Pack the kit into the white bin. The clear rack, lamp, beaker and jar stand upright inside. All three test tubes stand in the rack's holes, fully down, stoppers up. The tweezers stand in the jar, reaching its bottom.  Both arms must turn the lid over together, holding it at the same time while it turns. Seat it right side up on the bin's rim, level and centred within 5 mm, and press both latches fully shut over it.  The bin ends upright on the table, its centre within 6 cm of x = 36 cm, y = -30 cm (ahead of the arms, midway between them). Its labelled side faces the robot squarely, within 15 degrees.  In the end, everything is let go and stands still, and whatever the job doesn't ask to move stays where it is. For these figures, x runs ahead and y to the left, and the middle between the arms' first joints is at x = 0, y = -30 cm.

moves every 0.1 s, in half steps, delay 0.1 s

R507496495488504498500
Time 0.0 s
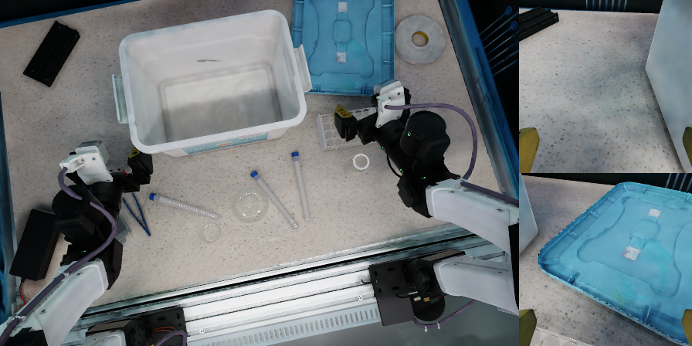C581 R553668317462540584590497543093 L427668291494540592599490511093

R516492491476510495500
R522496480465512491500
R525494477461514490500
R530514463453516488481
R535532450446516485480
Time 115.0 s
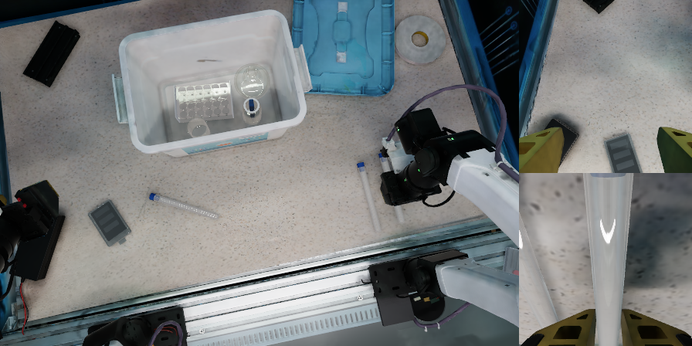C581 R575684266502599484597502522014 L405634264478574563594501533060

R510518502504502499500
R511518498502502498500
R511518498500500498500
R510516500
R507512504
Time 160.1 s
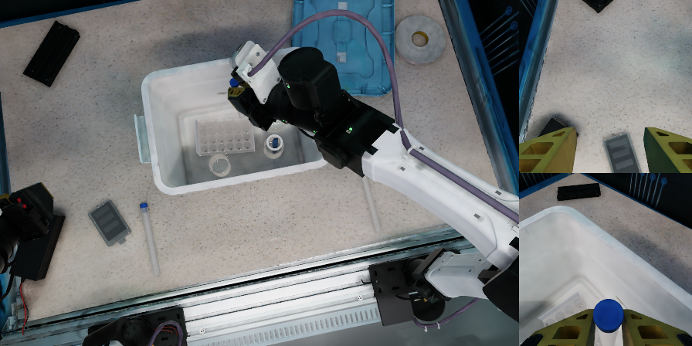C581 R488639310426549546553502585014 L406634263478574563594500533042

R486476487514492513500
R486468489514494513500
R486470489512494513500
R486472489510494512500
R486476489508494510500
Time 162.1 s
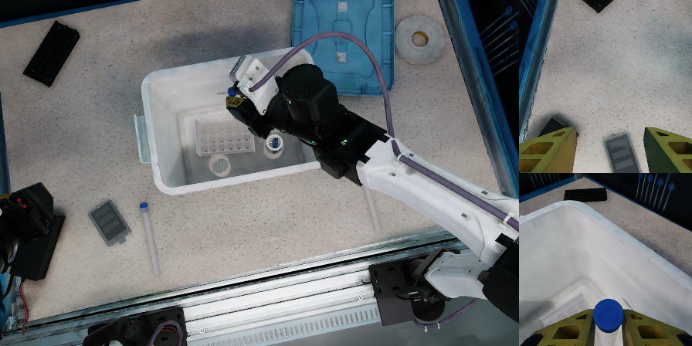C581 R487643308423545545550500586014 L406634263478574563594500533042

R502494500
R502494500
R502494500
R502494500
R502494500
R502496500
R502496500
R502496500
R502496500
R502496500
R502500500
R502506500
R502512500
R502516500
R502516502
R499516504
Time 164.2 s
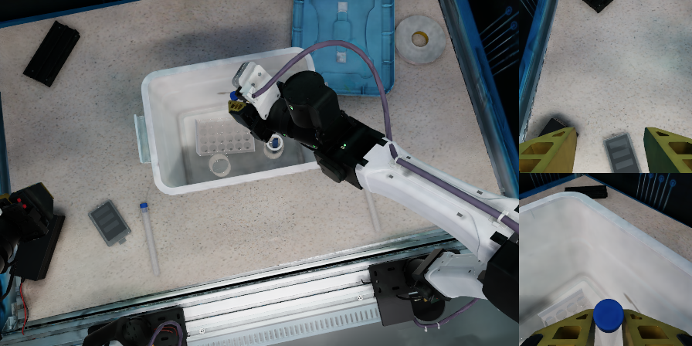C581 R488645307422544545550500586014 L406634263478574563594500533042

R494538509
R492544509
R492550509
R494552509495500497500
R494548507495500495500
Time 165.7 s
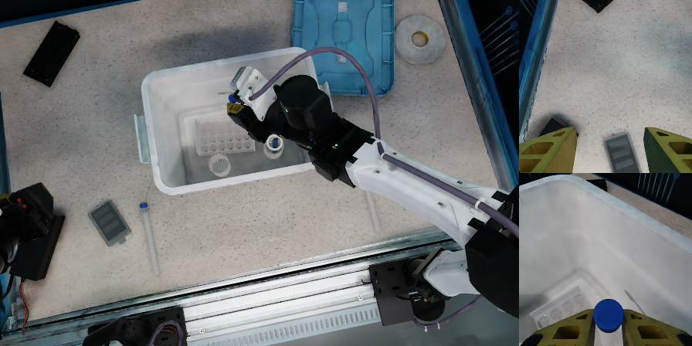C581 R486651308423544545550500586014 L406634263478574563594500533042

hold
R500502500500500500516
R500502500500500500516
R500502500500500500511
hold
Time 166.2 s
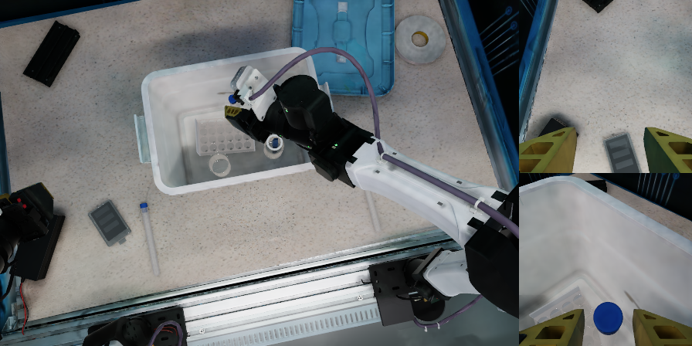C581 R486651308422544545550500586029 L406634263478574563594500533042

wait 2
R512486492
R524468484
R540458473495500497500
R553444462491500492500
R564450458482504486500
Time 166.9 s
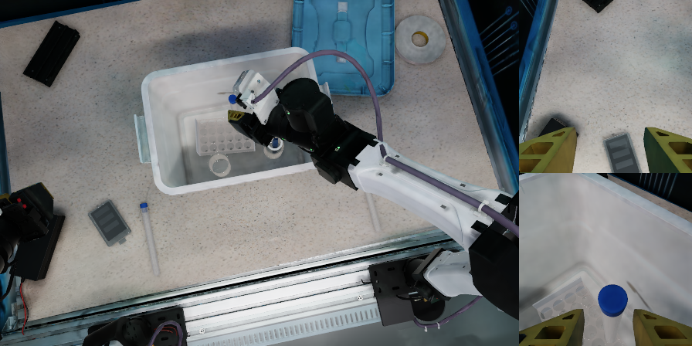C581 R489650305423547544550501587029 L406634263478574563594500533042

R570472455470508478500
R583492452459514469500
R592490451454518466500
R599466455457522469500
R606448458463526472500
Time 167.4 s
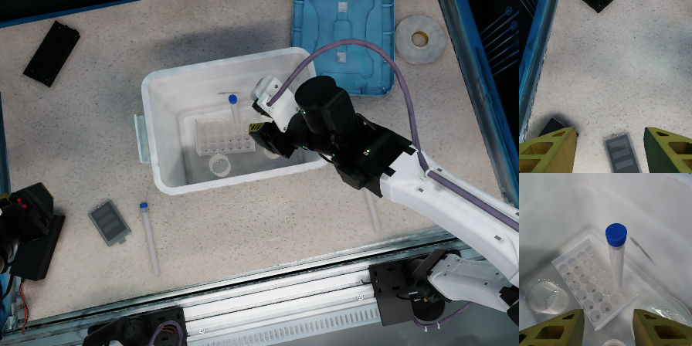C581 R500650298433564536553509584029 L406634263478574563594500533042

R591452465472524478500
R597464465470524478500
R604472462468524475500
R594472468472522478500
R597466465472522478500
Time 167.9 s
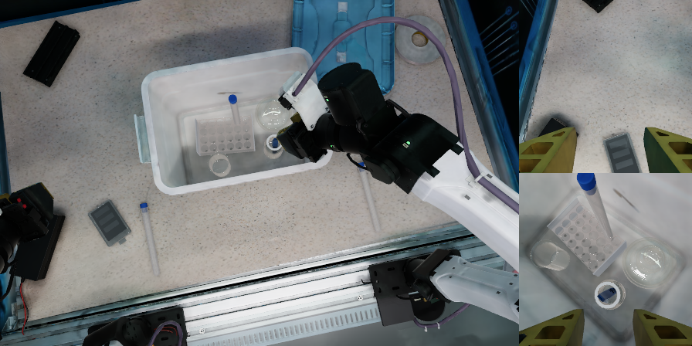C581 R514646293446579529564516575029 L406634263478574563594500533042

R602464460470522476500
R587466465475520481500
R592468461474520478500
R597474456468522475500
R604478458465524472500
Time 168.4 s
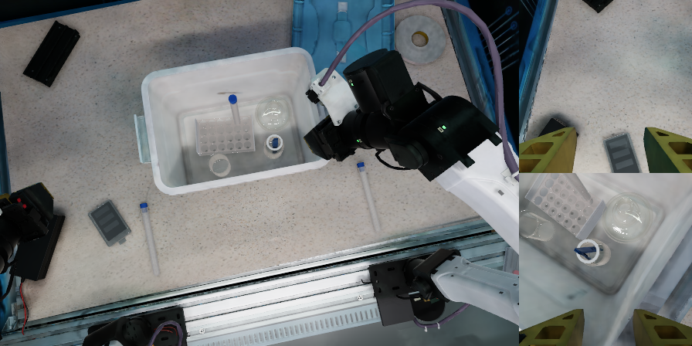C581 R527644291458588521573519566029 L406634263478574563594500533042

R604486460463524472500
R600508461461524470500
R593524462460524467500
R590542461458524465500
R585548462460524465500
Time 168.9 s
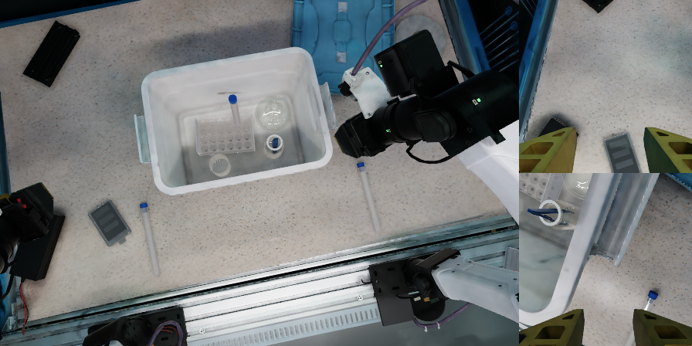C581 R542646289473596508584520551029 L406634263478574563594500533042

R582554459458524465500
R579564453452524464500
R575574442447524461500
R570570439447522461500
R556546444456518467500
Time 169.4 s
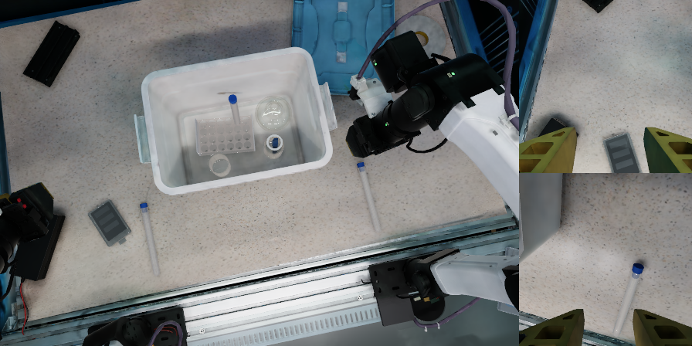C581 R551658288486599492591516538029 L406634263478574563594500533042

R550532447460516467500
R547524448461514470500
R545522448459514469500
R543514450463512472500
R540506453467510473500
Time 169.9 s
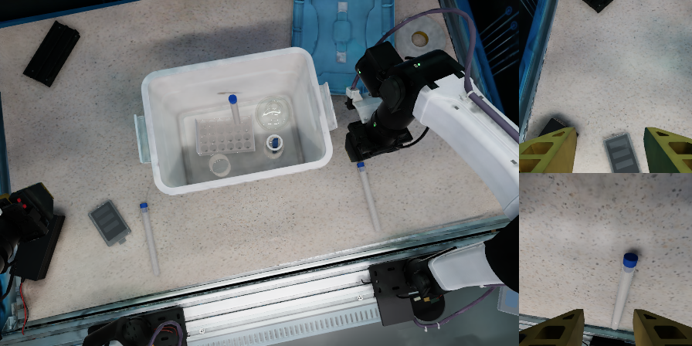C581 R554669285496597476595511529029 L406634263478574563594500533042

R537498459470510476500
R537496460472508476500
R534494464472508476500
R533490466472508476500
R533488468472508476500
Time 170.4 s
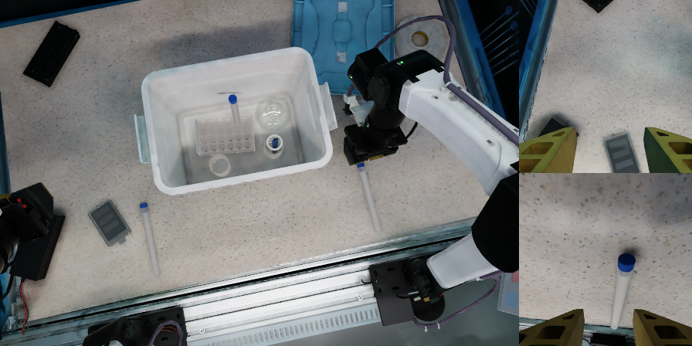C581 R555674284501595468596508525029 L406634263478574563594500533042

R531480468476506479500
R531474466479506482500
R530468465481504482500
R529466467483504482500
R529466467483504484500
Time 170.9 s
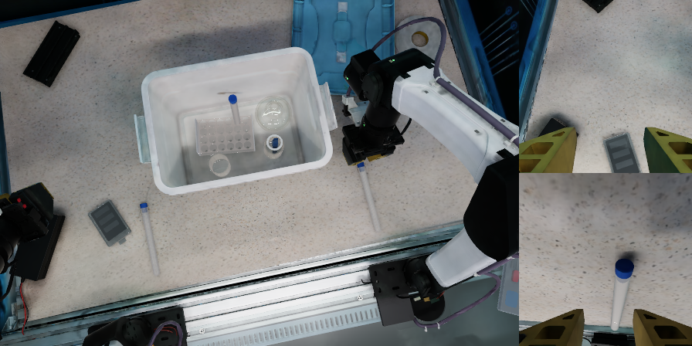C581 R556676284503593464597506523029 L406634263478574563594500533042

R529468467483502484500
R527470467482502486500
R525474466482502488500
R519480467484502491500
R514484472487500493500
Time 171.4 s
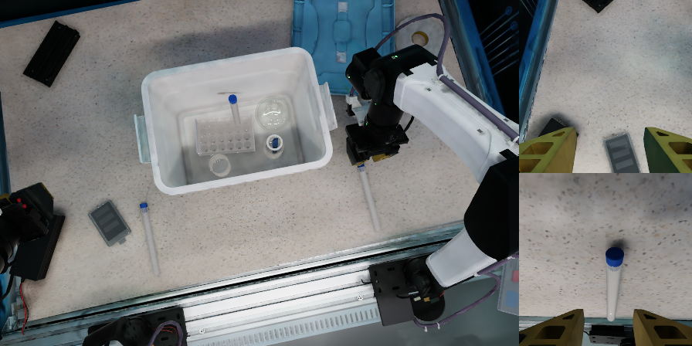C581 R558674283507592462598502522029 L406634263478574563594500533042

R509488477489500496500
R505492485493500496500
R502494492
hold
hold
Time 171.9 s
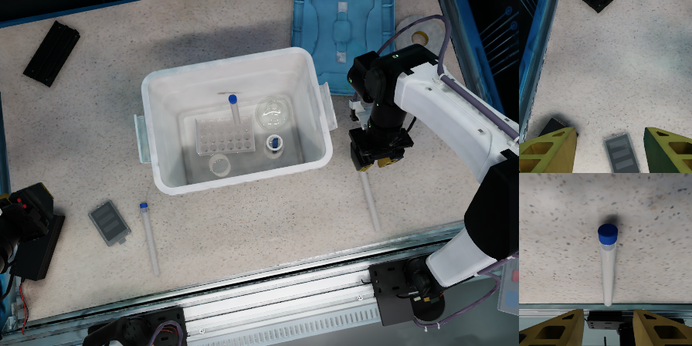C581 R559672280509590457598500521029 L406634263478574563594500533042

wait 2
R498526502
R498546502
R498548502
R498560500
R498562502
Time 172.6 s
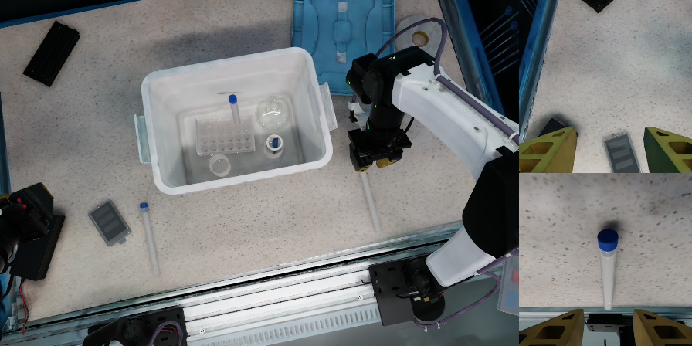C581 R559675280509589456598500521029 L406634263478574563594500533042

R497562504
R497552504
R497546504
R497542504
R498544502
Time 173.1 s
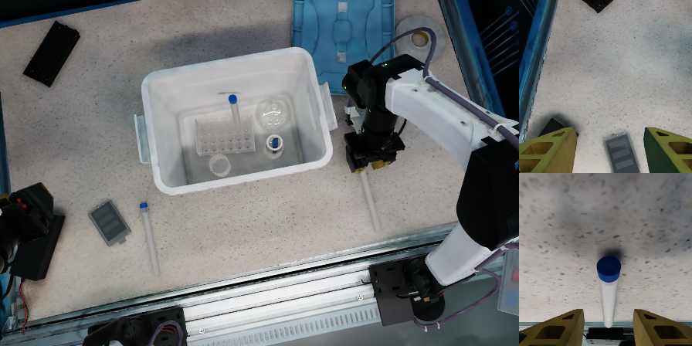C581 R559681280509590457598500521029 L406634263478574563594500533042

R498542500502498502500
R500542498
R501540496
R501540496
R501534496
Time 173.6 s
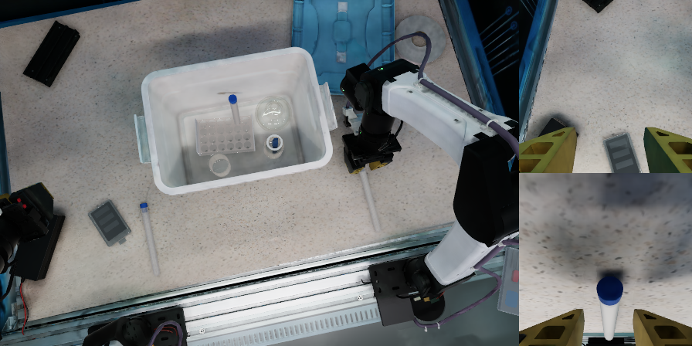C581 R559685280509590457598500521029 L406634263478574563594500533042

R501528496
R501524496
R501522496
R501522496
R501522494
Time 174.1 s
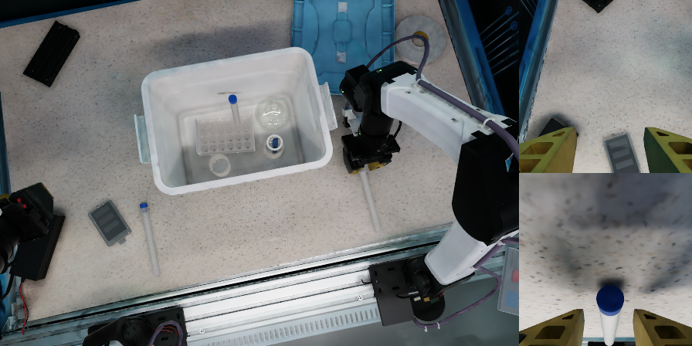C581 R559686280509590457598500521029 L406634263478574563594500533042

R501518496
R498512498
R498506502
hold
hold
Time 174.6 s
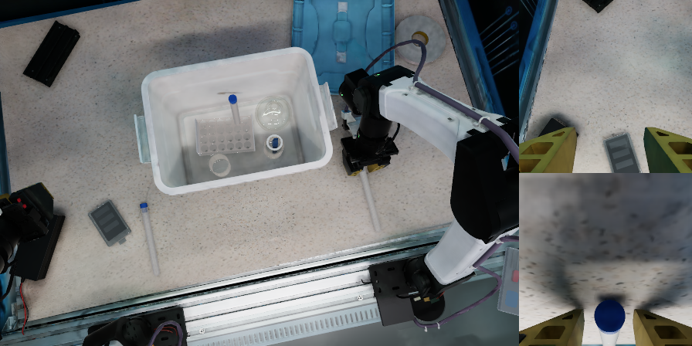C581 R559688280509590457598500521029 L406634263478574563594500533042

hold
R498502500500500500494
R498502500500500500494
R498502500500500500488
R498502500500500500488
R498502500500500500489
R498502500500500500492
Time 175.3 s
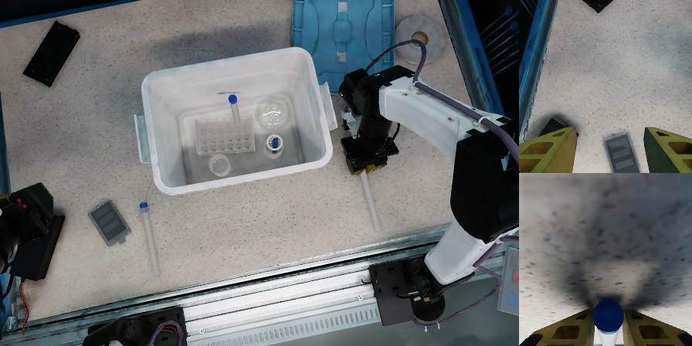C581 R559688280509590457598500521015 L406634263478574563594500533042

R498502500500500500495
R500500500500500500495
R500480500500500500504
R500458500
R497422504507496507500
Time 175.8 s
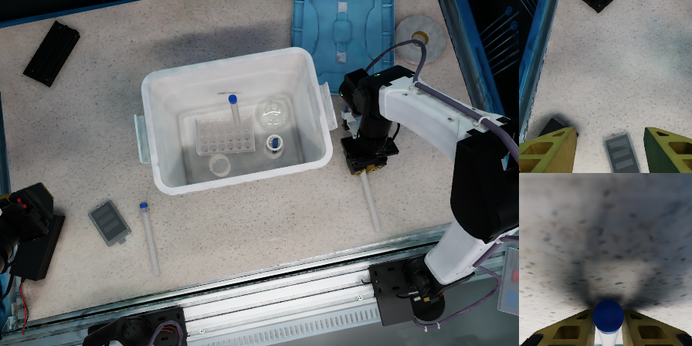C581 R559688280509590457598500521014 L406634263478574563594500533042

R494386507511492515500
R487356505519486528500
R483340503525480538500
R477346493525476540500
R471358490524474542500
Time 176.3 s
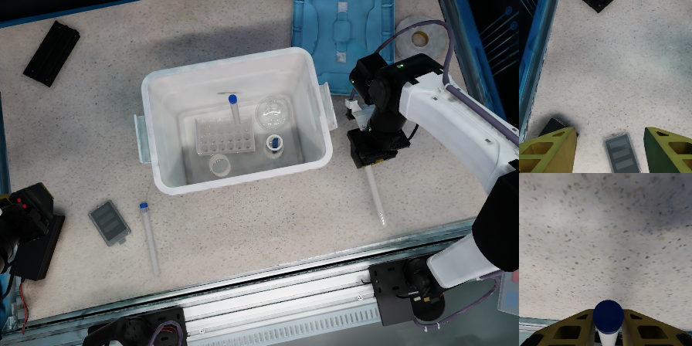C581 R557670282500595470595509530014 L406634263478574563594500533042

R458370494524472542500
R448374496524472542500
R435372499524470542500
R426370501526468542500
R416366501528466542500
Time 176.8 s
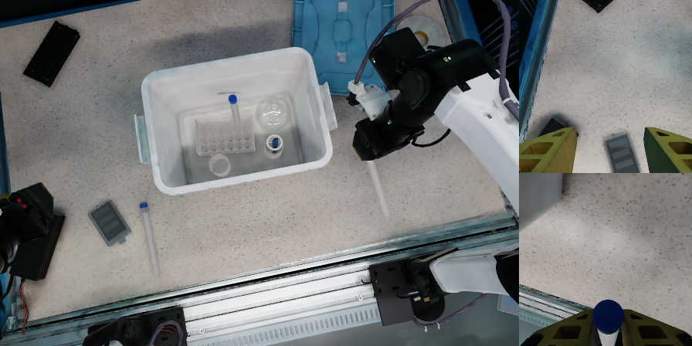C581 R550654285485597482587522545014 L406634263478574563594500533042

R414362501528466544500
R412358502530466545500
R413358505528466544500
R418368504526466544500
R420382504524466542500
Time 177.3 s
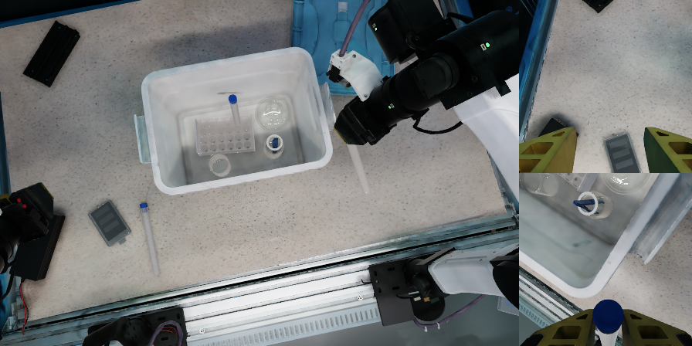C581 R534631290465594496570529565014 L406634263478574563594500533042

R424400505525466540500
R423404507529466540500
R423410509532468541500
R420414514536468544500
R412420519540466545500
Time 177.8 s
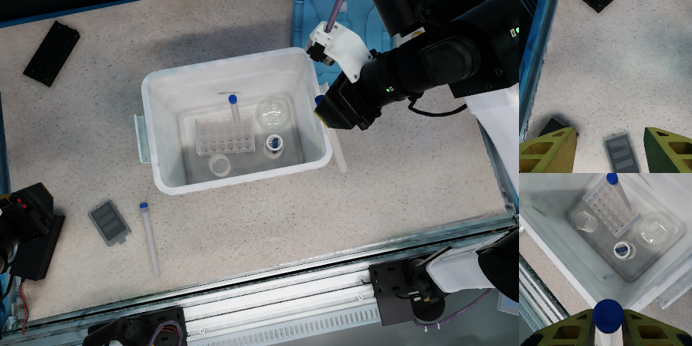C581 R522618292449586500552531580014 L406634263478574563594500533042

R407424526543464548500
R401432525545462550500
R398438522547462552500
R397456514545460552500
R398464508542458553500
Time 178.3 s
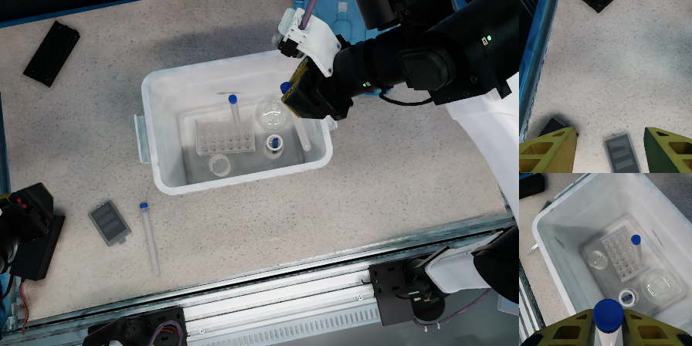C581 R508615296433574503531525592014 L406634263478574563594500533042

R402466502544456556500
R406464499547456559500
R416478493547454559500
R425484489547454559500
R443458490541464551500
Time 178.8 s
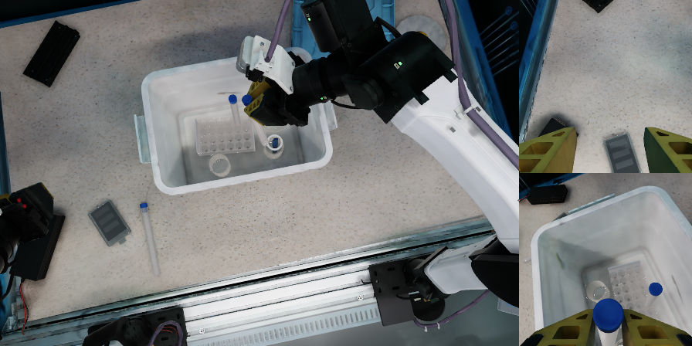C581 R494628296421561494507518598014 L406634263478574563594500533042

R454460495543466548500
R460470498544468546500
R469480494535472538500
R477486493527478530500
R480482496523482525500
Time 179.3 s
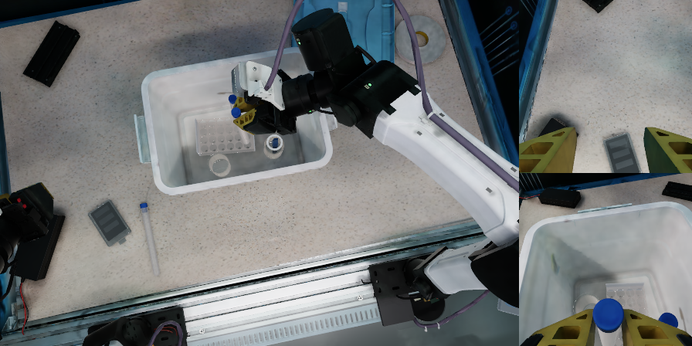C581 R489635295414550489491506599014 L406634263478574563594500533042

R487494495516486520500
R489500496513488517500
R489496496511490517500
R488488498511490515500
R488482498509490514500
